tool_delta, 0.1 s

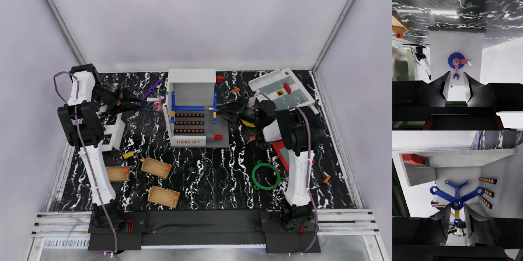R 86 832 601, -86 1 51, 0 100 -3, 31. L -250 804 611, 75 66 -1, -1 3 100, 32. Camera 959, -1 86 52, 100 1 0

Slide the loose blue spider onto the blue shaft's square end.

R497499509500501500469 L500500500500500500499
